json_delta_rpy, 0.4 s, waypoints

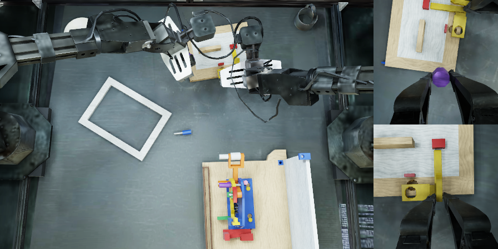R 199 -140 38, 48 10 -87, 18 -98 -2, 8. L 211 0 90, 17 -44 -88, -93 -36 0, 22. Camera -122 3 857, 20 0 -98, 1 -100 0

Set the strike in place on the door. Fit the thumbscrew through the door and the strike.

{"right": {"position": {"x": 1.1, "y": -2.3, "z": 1.1}, "rotation": {"roll": -0.5, "pitch": 0.1, "yaw": 0.1}, "grip": 0.02}, "left": {"grip": 0.26}}
